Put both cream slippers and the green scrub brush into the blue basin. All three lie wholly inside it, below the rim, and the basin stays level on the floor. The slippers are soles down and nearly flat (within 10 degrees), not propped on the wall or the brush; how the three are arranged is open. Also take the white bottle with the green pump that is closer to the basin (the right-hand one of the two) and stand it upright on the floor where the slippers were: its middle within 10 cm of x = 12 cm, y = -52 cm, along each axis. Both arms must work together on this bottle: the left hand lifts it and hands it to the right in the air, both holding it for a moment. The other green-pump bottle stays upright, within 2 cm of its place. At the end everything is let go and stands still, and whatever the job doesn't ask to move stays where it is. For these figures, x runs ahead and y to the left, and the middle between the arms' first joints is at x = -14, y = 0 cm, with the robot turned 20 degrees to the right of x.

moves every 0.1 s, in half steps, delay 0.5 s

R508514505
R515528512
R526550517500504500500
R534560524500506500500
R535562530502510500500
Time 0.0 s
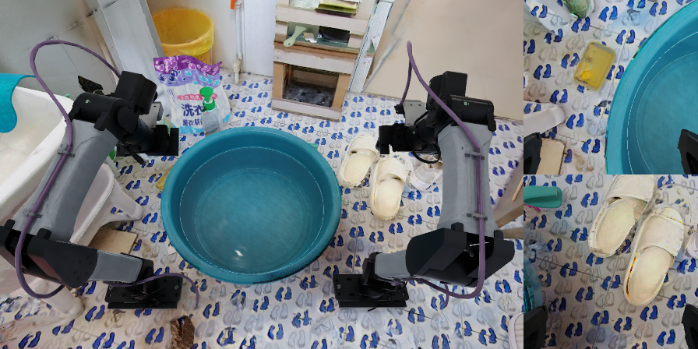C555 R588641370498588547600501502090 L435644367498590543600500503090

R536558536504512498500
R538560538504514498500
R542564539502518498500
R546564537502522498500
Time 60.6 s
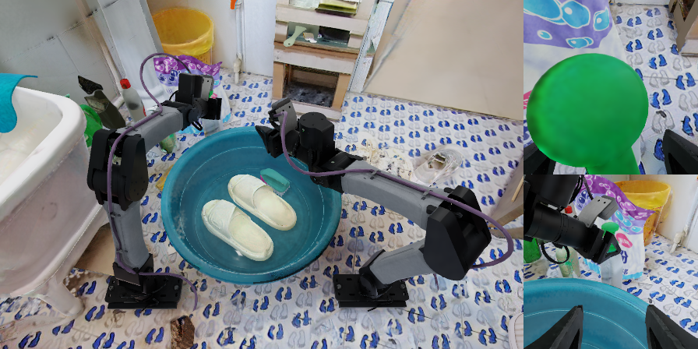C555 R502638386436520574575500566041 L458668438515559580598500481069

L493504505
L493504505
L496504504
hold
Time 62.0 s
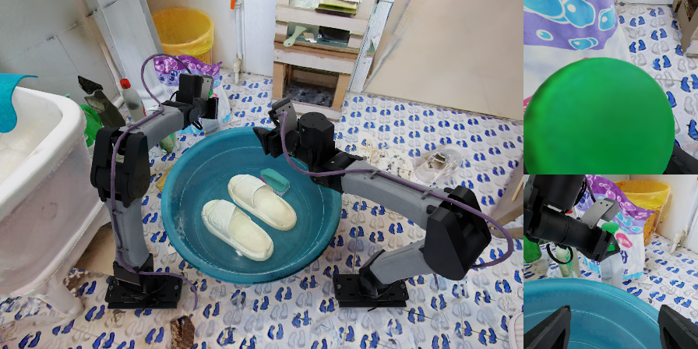C555 R502638386436520574575500566067 L457669440515559580598500482047

R504492504500496502500 L512360499515500496490
R502492504 L518346498519500494490
R502490504500494502500 L519346494519500494490
R501490506 L521350488519500496490
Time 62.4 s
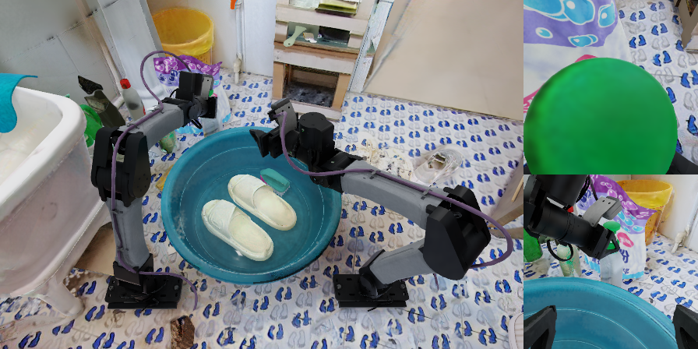C555 R502639386435520573575500566077 L457669439514563577598500482043

R503488506 L526354485517502496490
R501486506502496502500 L528362481515506496490
R500482504504496502500 L527368477515508496490
R499482506504496502500 L527374471513514495490
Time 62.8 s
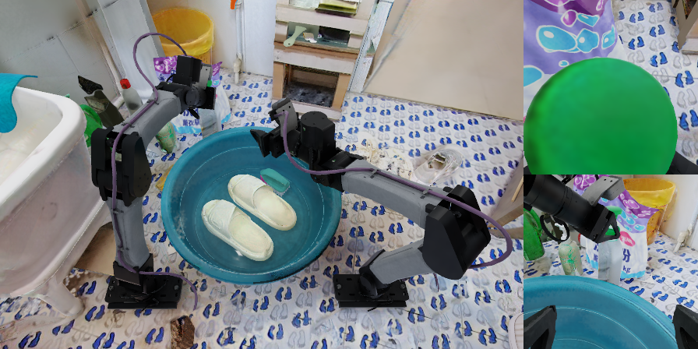C555 R502639386434521572574500568077 L457658439514565575598500482043

R499480506504496502500 L530376463513518495490
R501480506504496502500 L537382456513524495490
R501480506504496502500 L542386444513528495490
R500486504 L550400433511534495490
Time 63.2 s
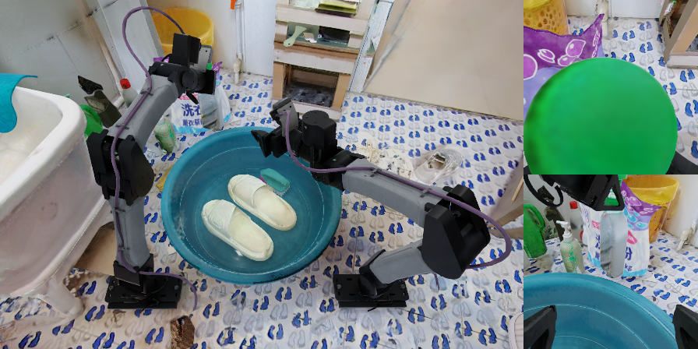C555 R503640387432522570572501569077 L460642437515563576598500480043

R500490504502494500500 L557412426511536495490
R500492504 L565424423511538495490
R502492504 L571426421513538495490
R500494502500496500500 L574412418519536492490
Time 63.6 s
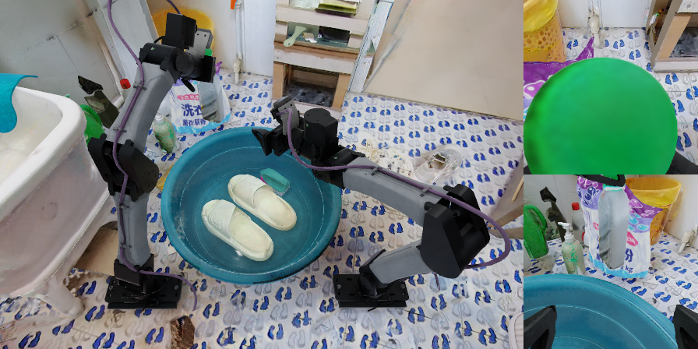C555 R503639388431521569571501570077 L462630434521563575596500473043

R502494502 L569400419523532489490
R502494502 L559400422520526484490
R502494502500496500500 L563402419518526482490
R500494502 L565408419516524480490
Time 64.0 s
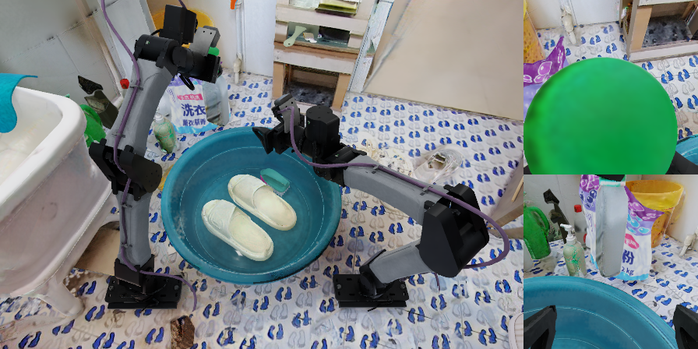C555 R503638388430520568570500572077 L467626427530566569592499461043

R500492504 L563416419513524477490
R500494502 L561418422511522477490
R500494502 L561420426511520475490
R502496502 L556422434511518475490
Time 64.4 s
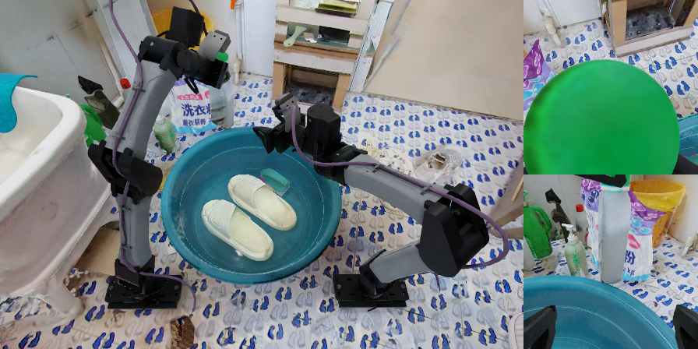C555 R503638388429521567569500573077 L473626421535567565587504450043

R502494502 L538426444510514479490
R502496502 L523426458514508481490
R500496502 L516424466518504484490
L518424464520506486490
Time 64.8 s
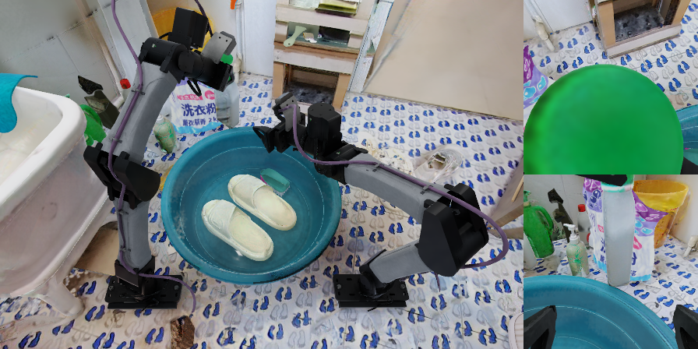C555 R503638389428521566568500574077 L478624416539566564583505444043

L520424464520506486490
L517422470520504486490
L511422475520504484490
L506422479520502484490
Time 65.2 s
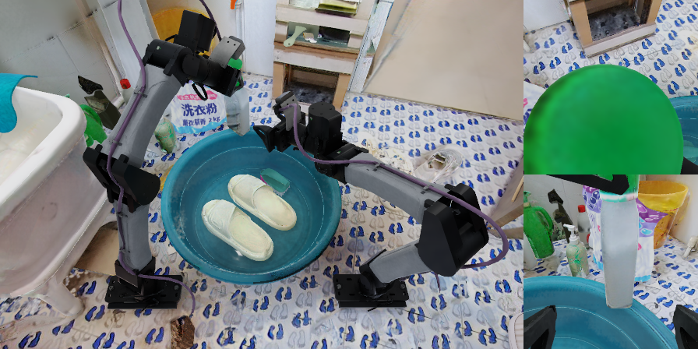C555 R504637389428521566568500574077 L484624411545567559580500440043

L506422479520502484490
L506422479520502484490
L506424481520502486490
L508430487520502486490
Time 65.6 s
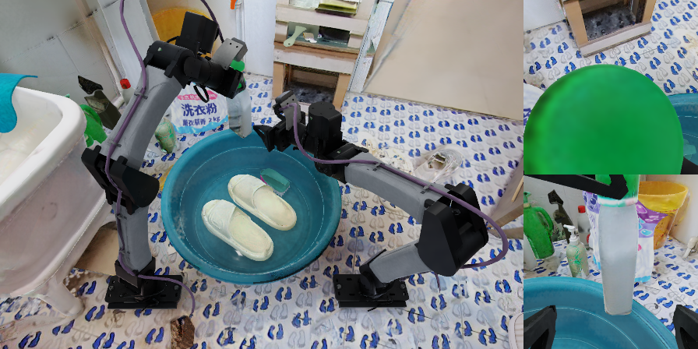C555 R504637389428520566568500574077 L486624409546567558579499438043

L507446495515502490490
L504472504511500495490
L503496510
L501506510
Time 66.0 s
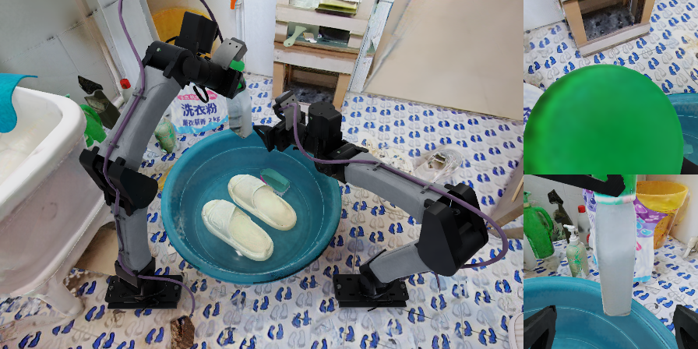C555 R503637389428520566568500574077 L486624408546567558579499438043

L501508508
L501508508
L501508508
L501508508
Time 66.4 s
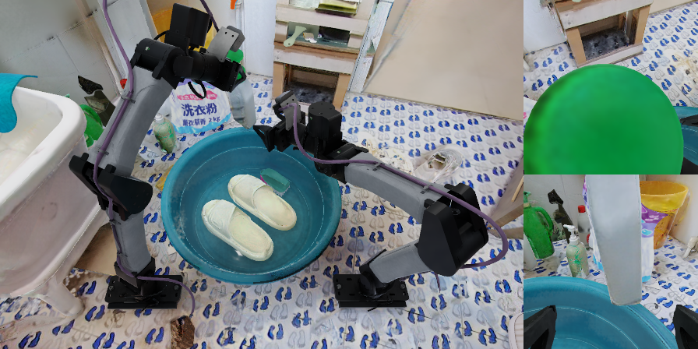C555 R503637389428520566568500574077 L486614406551559563578499437043

L501508508
L501510506
L502510504
L500506502
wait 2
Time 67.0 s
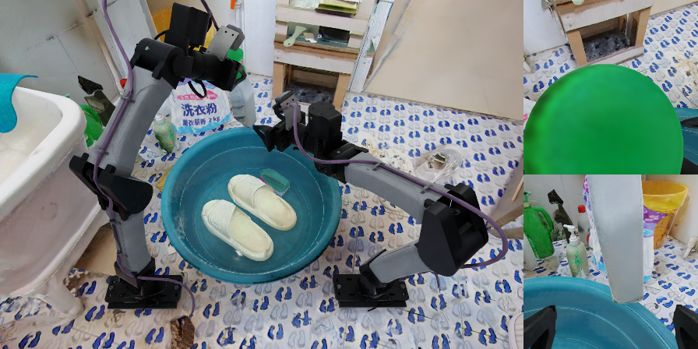C555 R503637389428520566568500574077 L486613406551558564578500438043

hold
hold
R488504515
R475506527
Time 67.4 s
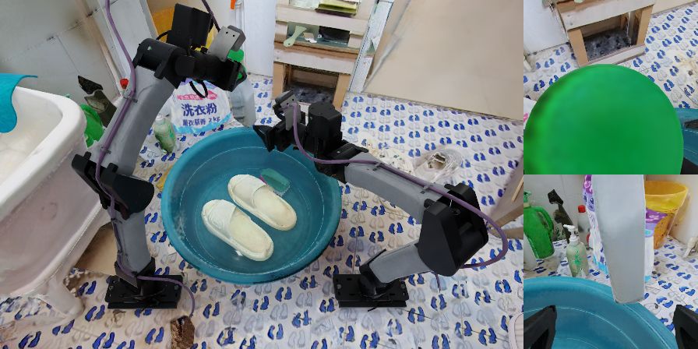C555 R503637389428520566568500574077 L487614407550559563578500438043

R457510545
R452508549
R461498540506500505500
R464492530506498505500
R465486524507498507500
R463486522507498507500
R466490516506500505500
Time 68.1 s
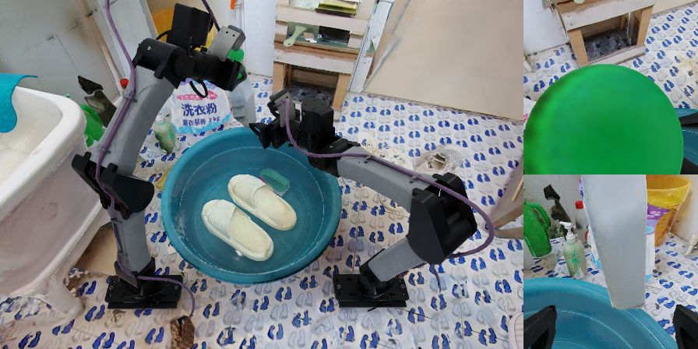C555 R501639393428523566568501574077 L487614407550558564578500438043

R471494511
R477490507
R481490508
R481492508
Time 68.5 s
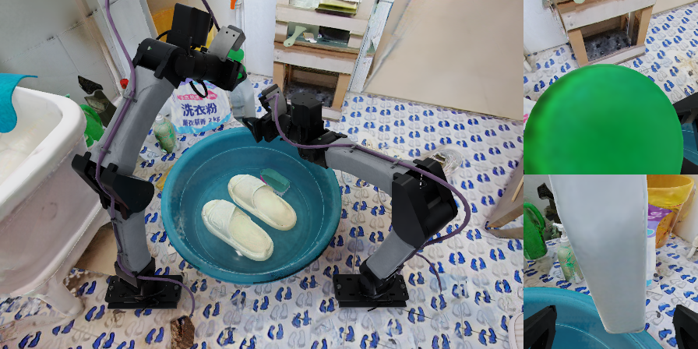C555 R495641401428523566567501574077 L487614407550558564578500438043

R479494510
R479496510
R481494508
R486492502
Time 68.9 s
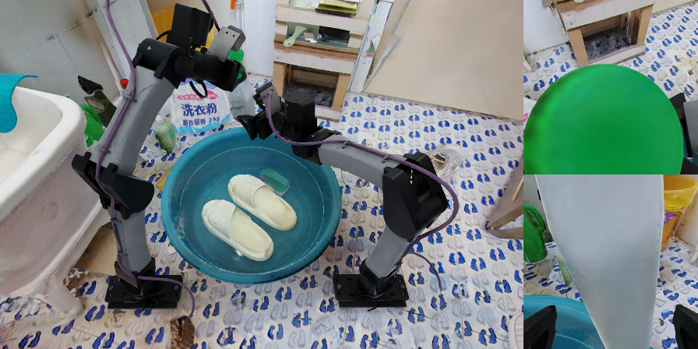C555 R492642403428522565567501574077 L487614407550559563578500438043

R488490499
R490490497
R490490497
R490490497
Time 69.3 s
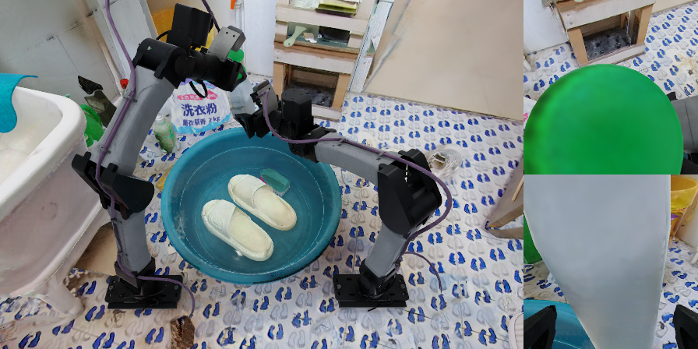C555 R490642405428523565567501574077 L487614407550559563578500438043

R492492497
R496496500
hold
hold
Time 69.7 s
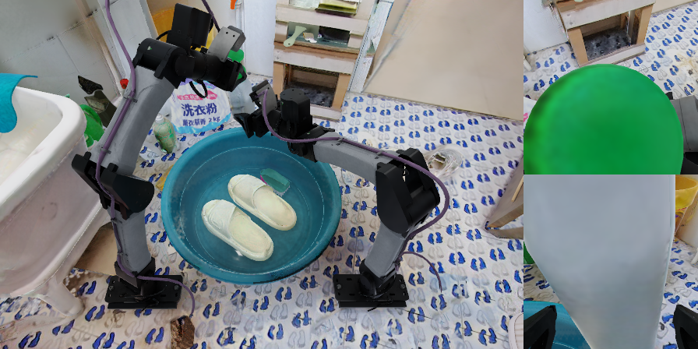C555 R489642405428522565567500574077 L487614407550559563578500438043

hold
hold
hold
R500502500500498500460
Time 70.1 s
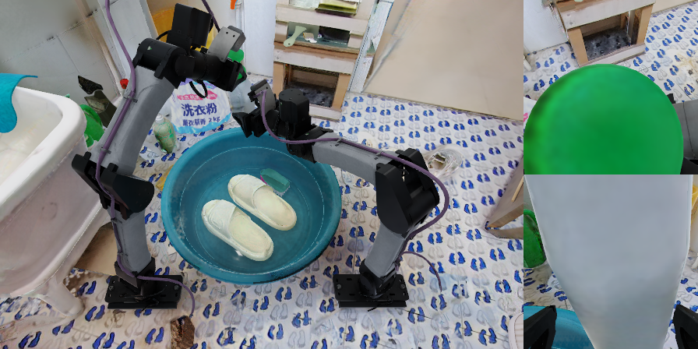C555 R488641405427520566567500574077 L487614407550559563578500438043

R500502500500498500460
R500502500500498500460
R496500496500496500460
R496500496500498502460
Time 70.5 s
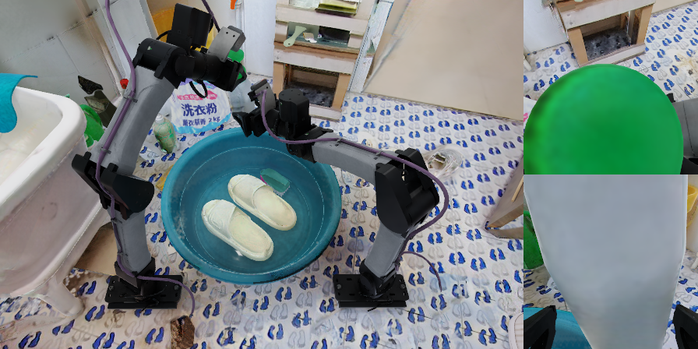C555 R488641405428520566567500574077 L487614407550559563578500438043

R496498496498498502460
R496498496498498502460
R498500496
R498498496
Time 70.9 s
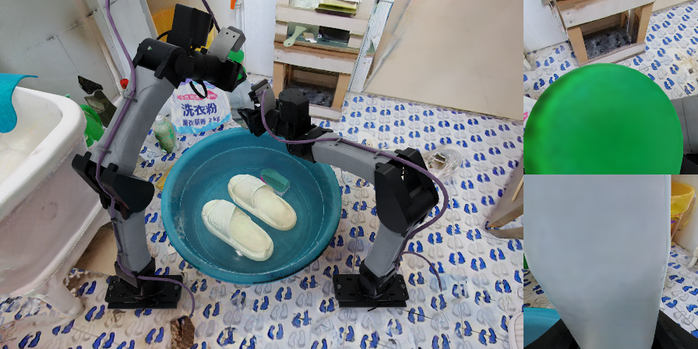C555 R489641406429520567568499573041 L486615407550559563578500438043

R498498496
R498498496
R498498496
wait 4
L502498500500502498514
L502498500500502498514
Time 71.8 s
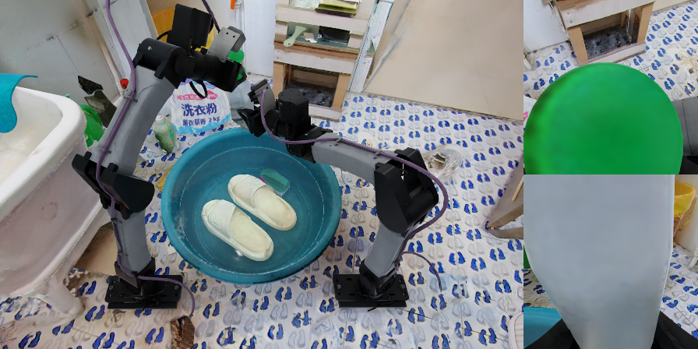C555 R488642406428520567568500573041 L486615407550559563578500438043

L502498500500502498513
R503482508510504501490 L493524491489498505500
R504464515518504504490 L490542485483498508500
R504460515517506506490 L490542485483498510500
R515460528517506506490 L479540473483498510500
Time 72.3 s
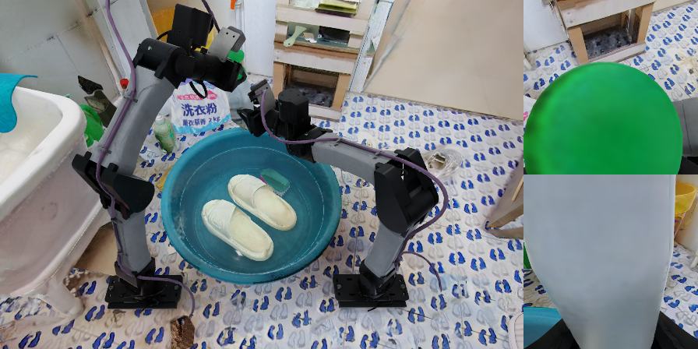C555 R488643405428522565567502574040 L487613407551557564578500438049

R525462543515504506490 L470536462483498510500
R544464555515502506490 L458524447485498508500
R563466567513502506490 L453508436491500505500
R573460563515504508490 L445500435493500505500
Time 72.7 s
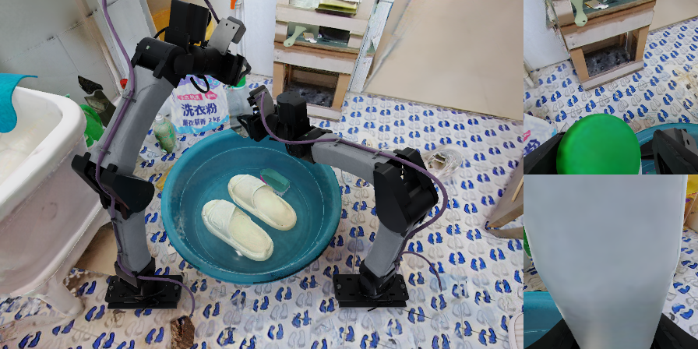C555 R488647403427527563566504575040 L488609409554552567578501437056

R571452550515502508490 L442500439495498506500
R567450534517504508490 L446502444493498505500
R568456524517506508490 L450514444491498507500
R573462516515510506490 L459520455489500507500
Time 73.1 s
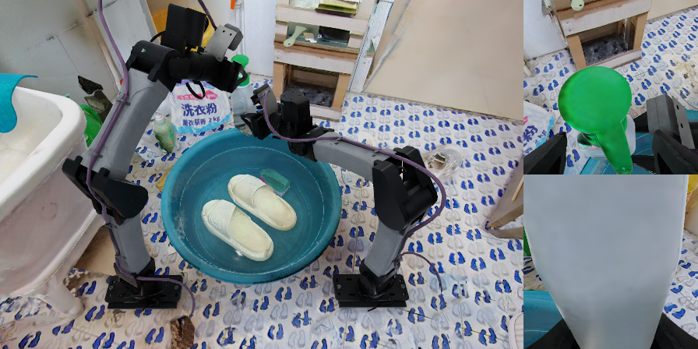C555 R492648408428528564567503574040 L485611403553556564577499437056

R581466509515514506490 L466524466489500507500
R586458504516518504490 L478528481489500507500
R591460500516522504490 L487534492487500507500
R591458500518524504490 L492536499487500507500
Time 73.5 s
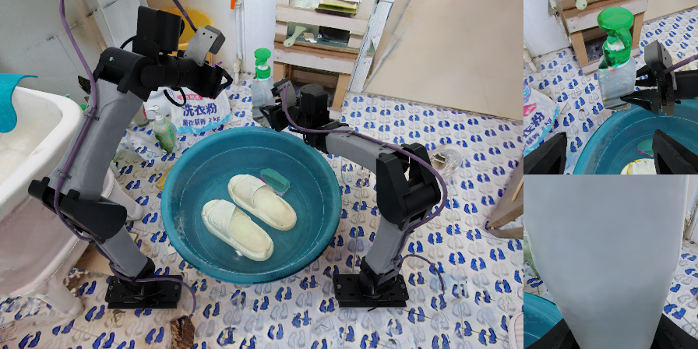C555 R506649417433527569572504569040 L477606393553554566578500437056

R591454500520526504490 L492534501487498507500
R593454500522528504490 L492534501489498507500
R593456498522530504490 L492534503489498507500
R591460496522532504490 L492530503489498507500
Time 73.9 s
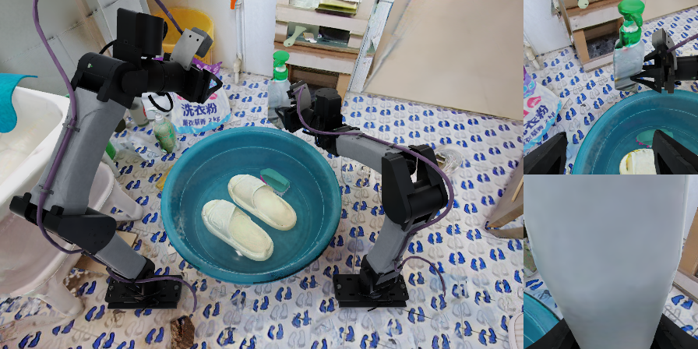C555 R517653420438528573577504564040 L473604387553553566578500437056

R591464496522532504490 L494518501493498505500
R589466496522532504490 L500510504
R591468496522534504490 L501506506
R591468494522534504490 L501502506
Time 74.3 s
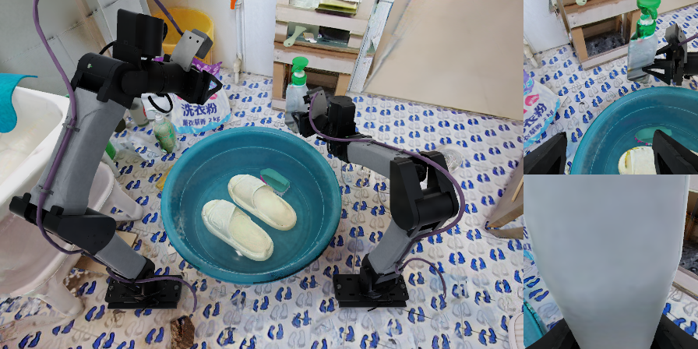C555 R532658419450531581585503552040 L473606387553555564577500436056

R591468494522534504490 L501498506
R591468494524534505490 L500494502
R589470494524534503490 L500494500
R589474494524534503490 L500496500
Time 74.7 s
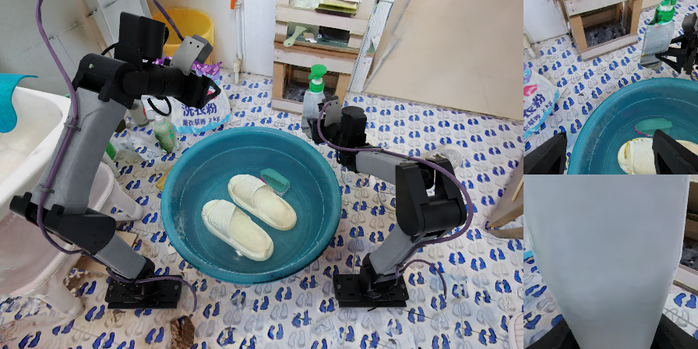C555 R545663418463531587592502538040 L472609386552558563577499437056

R587474494522534502490
R587478494522532502490
R587484494522532500490
R585494493522530500490
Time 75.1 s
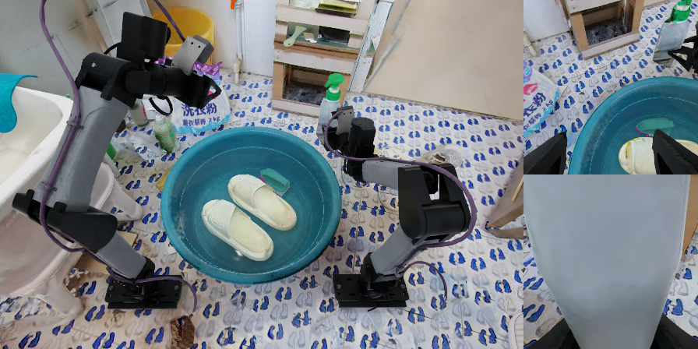C555 R557668416475532592597501525040 L472609387551559562578499437056

R583506495520530500490
R579520497516528500490
R577524495514526500490
R569528496516520500490
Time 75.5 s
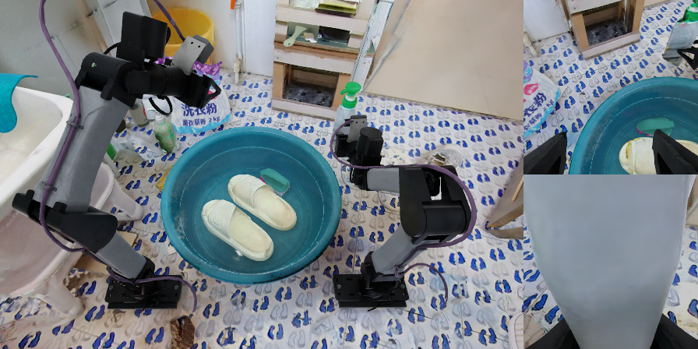C555 R571674413492531595600500508040 L472609387551559563578499437056

R561522497518516500490
R542506501520510500490
R526498503520506500490
R515490506520502498490
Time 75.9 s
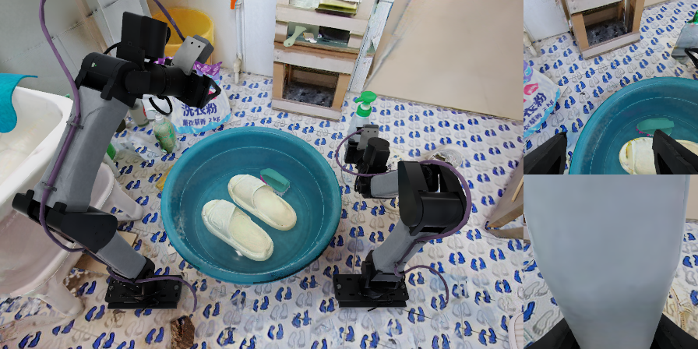C555 R582681412505529595600499495040 L472609387551559563578499437056

R513492506520502498490
R514498502516502500490
R514498502514502500490
R510488501514500500490
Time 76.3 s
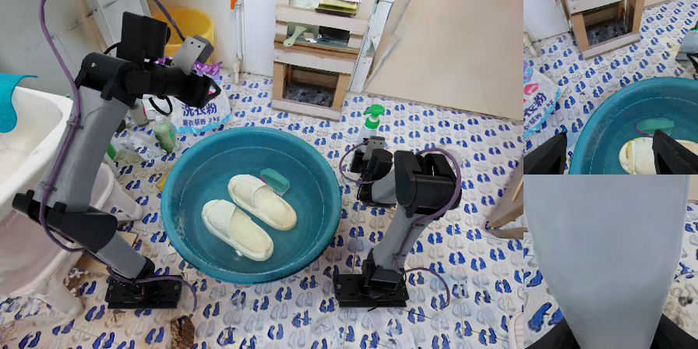C555 R591692410513531594599499487040 L472609387551559563578499437056

R508488501512500499490
R506494501510500499490
R504500500510500499490
R504504498508500499490
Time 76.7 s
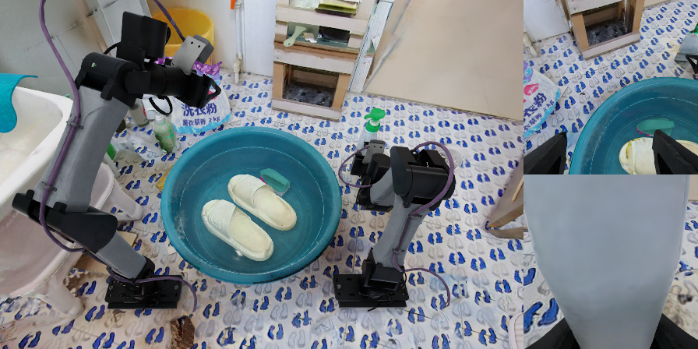C555 R592695410513528595599500486040 L472609387551559563578499437056

R504506498506500501490
R504506496
R505506494
R505506494
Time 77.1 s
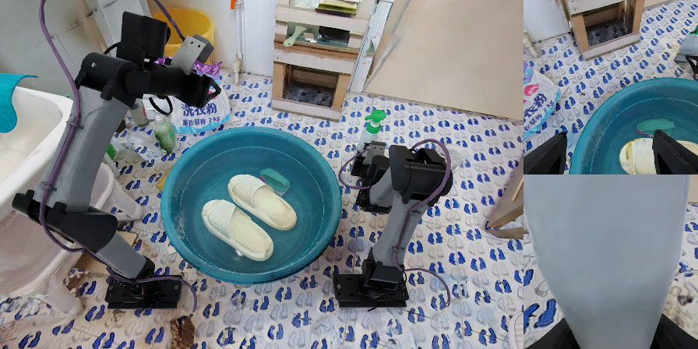C555 R593696411513525596599500486040 L472609387551559563578499437056

R505506494
R505506494
R505506494
R505506494
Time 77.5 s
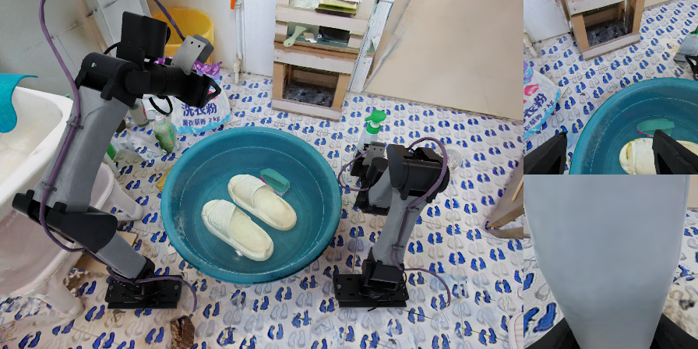C555 R593696411513522597599500487040 L472609387551559563578499437056

R505506494
R502506496
R502506498
R500506498
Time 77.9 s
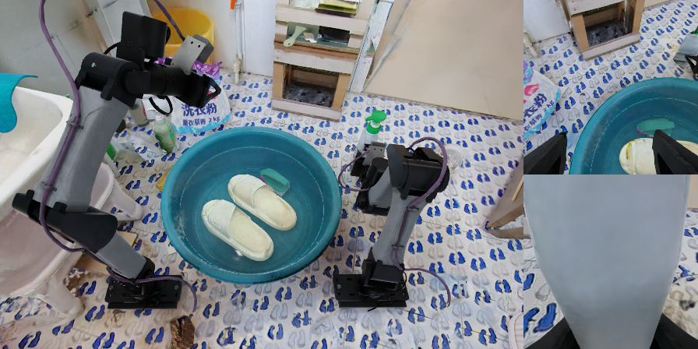C555 R593696411513522597599500487040 L472609387551559563578499437056

R500506498
R500506498
R500506498
R500506498
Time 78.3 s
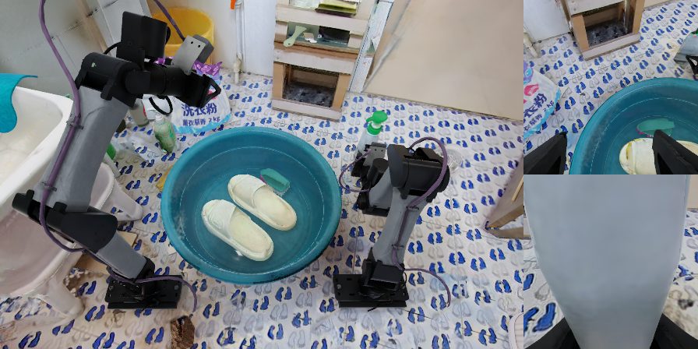C555 R593696411513521597599501487040 L472609387551558563578499437056

R498504498
R500506498
R500506498
R498506500
R500506500498500500535
R500506500498500500535
R498504500498500500531
R498516496492500499500
R498522496490500501500
R498522496490500501500
R498520496492500501500
R496512479490500501500
R494504461488500501500
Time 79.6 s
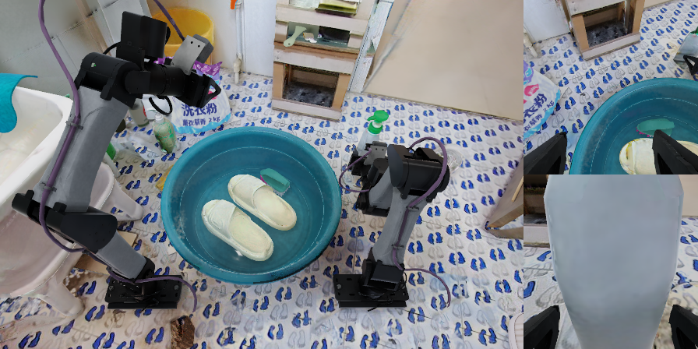C555 R593694411513518598599501487073 L472609387551558563578499437056

R491486439484500502500
R490460430484500502500
R489442432482500502500
R490448430475500503500
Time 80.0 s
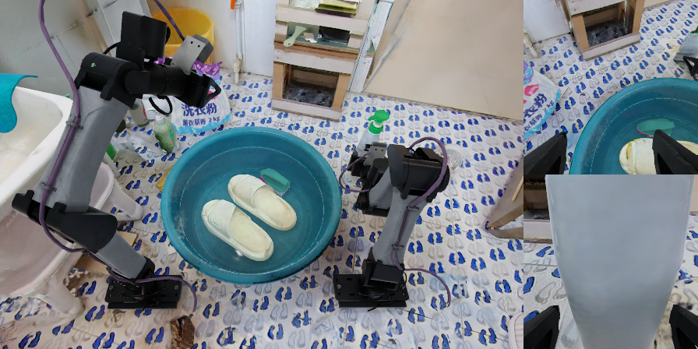C555 R593695411513520597599501487073 L472609387551558563578499437056

R489460432467500504500
R490474430457500505500
R491480439451500507500
R492472449451500507500
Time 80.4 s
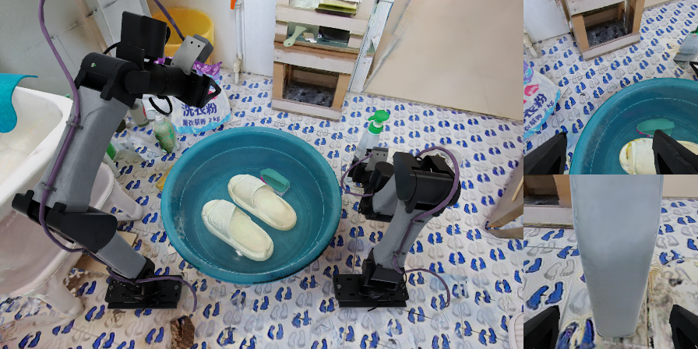C555 R592692402512527595599501487073 L472609387551558563578499437056

R495478459457500505500
R494490463461500504500
R495512471470500503500
R496514479480500502500
